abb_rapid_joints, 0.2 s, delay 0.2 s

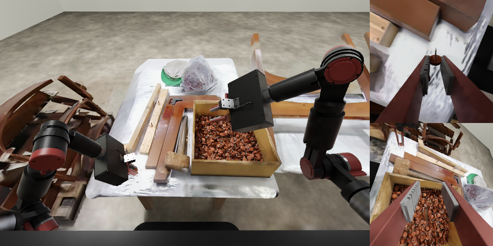R joints 157 -87 -99 -97 56 117 -48, 464 -91 232, 33 64 -69, 90 -1 43, 30. L joints -111 -82 136 -135 -33 118 1, 377 191 35, 13 -35 -93, -94 -35 0, 14. Torso joints 366. Base. Head 0 47. Camera 104 -1 580, 68 1 -73, 0 -100 -1
T_ROB_R: MoveAbsJ [156.8,-87.4,-99.4,-96.6,56.0,116.8,-47.7], vmax, fine, tool0;
T_ROB_R: g_MoveTo 29.7;
T_ROB_L: MoveAbsJ [-110.6,-81.8,135.9,-135.3,-32.7,117.6,0.7], vmax, fine, tool0;
T_ROB_L: g_MoveTo 14.0;
Set_torso [366.1];
Set_base [0.0,0.0,0.0];
Set_head [0.0,46.9];

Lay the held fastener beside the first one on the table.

T_ROB_R: g_MoveTo 29.9;
T_ROB_L: MoveAbsJ [-109.7,-81.5,136.1,-134.9,-31.9,116.5,1.5], vmax, fine, tool0;
T_ROB_L: g_MoveTo 0.0;
Set_head [0.0,46.8];
